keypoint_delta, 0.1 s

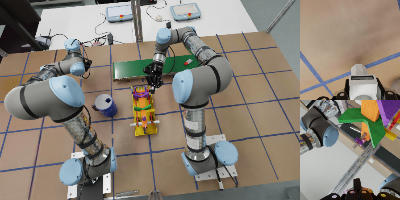R 1 769 409, -17 19 -97, 76 65 0, 0. L -531 918 652, -25 97 7, -27 -1 -96, 39. Camera 1019, -2 91 42, 100 2 0

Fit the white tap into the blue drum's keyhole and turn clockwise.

R540459591425461529419449516 L500500500511500537490500463
